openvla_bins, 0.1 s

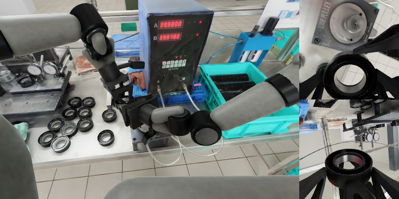R -70 14 487, -65 -28 71, -75 37 -55, 63. L -84 2 501, 32 78 54, 49 35 -80, 67. Base. Camera 564, 0 -70 -71

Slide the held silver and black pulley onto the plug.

128 128 128 128 128 128 153 128 128 128 128 128 128 164 128 128 128
